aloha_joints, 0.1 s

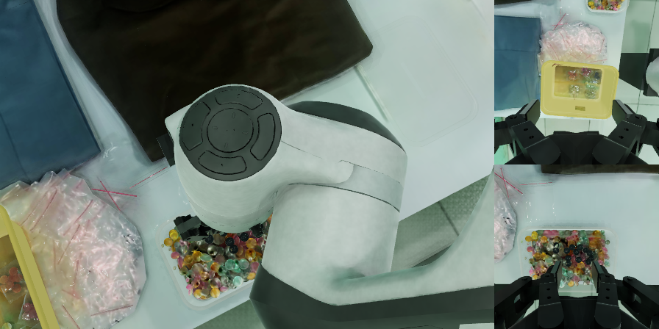R joints 26 -4 28 -154 6 150 5, 248 22 127, -1 1 -100, -3 -100 -1, 38. L joints 1 -41 -1 -154 -1 112 45, 324 308 313, -1 -1 -100, -100 -2 1, 85. Camera 138 66 854, 21 -12 -97, -48 -88 0
[0.018, -0.717, -0.017, -2.693, -0.019, 1.959, 0.780, 1.00, 0.445, -0.075, 0.494, -2.684, 0.100, 2.619, 0.093, 0.44]

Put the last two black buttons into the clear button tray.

[0.018, -0.717, -0.017, -2.693, -0.019, 1.959, 0.780, 1.00, 0.440, -0.278, 0.419, -2.767, 0.191, 2.501, -0.078, 0.92]
